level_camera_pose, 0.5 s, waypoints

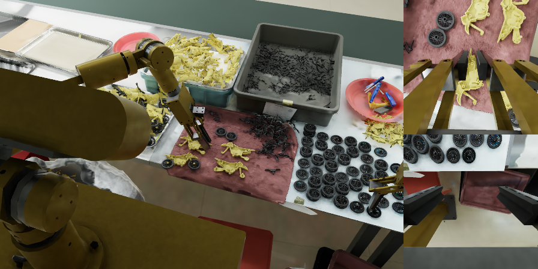R 467 761 450, 1 100 2, 95 0 -32, 91. L 12 852 769, 41 91 -5, -10 0 -99, 14. Camera 881, 0 73 69, 100 0 0
R617690363501600502595500468091 L503713442541591495490500401014

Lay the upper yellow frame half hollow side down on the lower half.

R605686373483598506591518462067 L504701444549587491502489401000
